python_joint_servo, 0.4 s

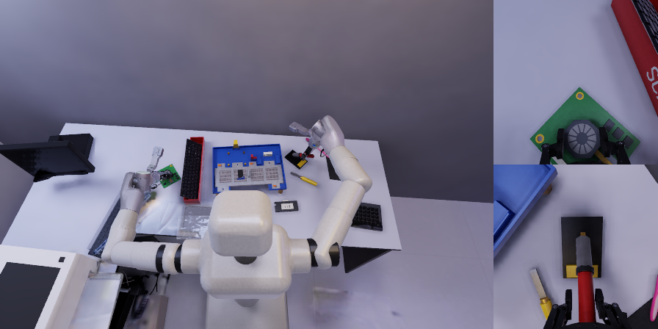R joints 89 34 -111 -47 51 48 52, 567 -328 93, 11 10 -99, 68 -73 0, 30. L joints -19 57 24 -79 -50 46 -12, 525 412 24, 59 -13 -80, -23 -97 0, 46. Camera -182 1 1288, 51 -1 -86, -3 -100 0
right.servo_j([1.545, 0.600, -1.933, -0.822, 0.881, 0.831, 0.910])
right.gripper.move(0.030)
left.servo_j([-0.328, 0.994, 0.417, -1.387, -0.876, 0.795, -0.210])
left.gripper.move(0.046)

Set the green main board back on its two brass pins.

right.servo_j([1.573, 0.622, -1.937, -0.853, 0.878, 0.852, 0.927])
right.gripper.move(0.042)
left.servo_j([-0.328, 1.021, 0.387, -1.438, -0.908, 0.849, -0.194])
left.gripper.move(0.000)
